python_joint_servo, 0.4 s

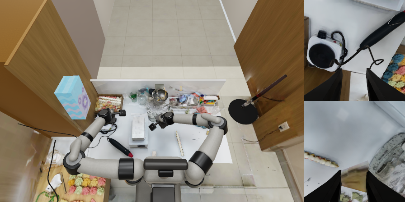R joints -84 32 -92 -112 5 34 -58, 352 -12 192, -1 0 -100, 81 59 -1, 32. L joints -86 84 -85 -115 12 34 -67, 341 344 285, 0 0 -100, -97 -26 0, 33. Camera -111 47 1346, 50 2 -86, 1 -100 -1
right.servo_j([-1.460, 0.563, -1.614, -1.960, 0.085, 0.596, -1.021])
right.gripper.move(0.032)
left.servo_j([-1.504, 1.467, -1.485, -2.007, 0.205, 0.590, -1.171])
left.gripper.move(0.033)

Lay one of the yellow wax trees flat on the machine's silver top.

right.servo_j([-1.445, 0.369, -1.550, -1.809, 0.011, 0.459, -1.108])
right.gripper.move(0.031)
left.gripper.move(0.034)
